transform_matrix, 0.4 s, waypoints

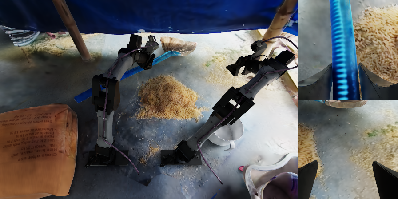R 413 -475 278, 86 42 -28, 43 -90 -1, 87. L 511 -23 175, 50 -58 -64, -78 -63 -4, 39. Camera -174 -16 867, 53 -1 -85, -1 -100 1
right matrix: 0.260 0.434 0.862 0.413 0.114 -0.901 0.419 -0.475 0.959 -0.011 -0.284 0.278; gripper: 0.087
left matrix: 0.378 -0.778 0.502 0.511 -0.516 -0.627 -0.583 -0.023 0.769 -0.039 -0.639 0.175; gripper: 0.039

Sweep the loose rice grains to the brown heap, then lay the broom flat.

right matrix: 0.258 0.436 0.862 0.413 0.113 -0.900 0.421 -0.475 0.960 -0.011 -0.281 0.279
left matrix: 0.341 -0.900 0.270 0.456 -0.592 -0.429 -0.683 -0.022 0.730 0.073 -0.679 0.217; gripper: 0.000
